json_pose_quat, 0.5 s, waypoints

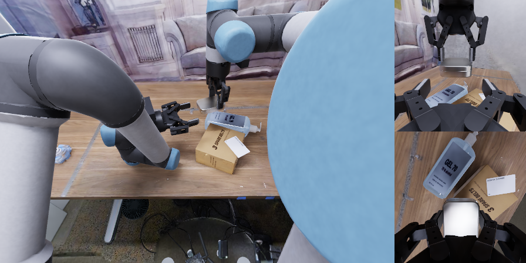R 550 -48 226, -1 0 -100, -94 -34 1, 59. L 518 36 196, 34 -94 0, -94 -34 0, 85. Camera 23 14 633, 68 1 -73, -1 -100 -2
{"right": {"position": [0.550, -0.048, 0.226], "rotation": [0.001, 0.818, -0.575, -0.004], "gripper": 0.059}, "left": {"position": [0.518, 0.036, 0.196], "rotation": [0.407, 0.580, -0.406, 0.577], "gripper": 0.085}}

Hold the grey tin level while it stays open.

{"right": {"rotation": [0.000, 0.819, -0.574, -0.004], "gripper": 0.020}, "left": {"position": [0.534, -0.004, 0.196], "rotation": [0.406, 0.580, -0.411, 0.575], "gripper": 0.069}}
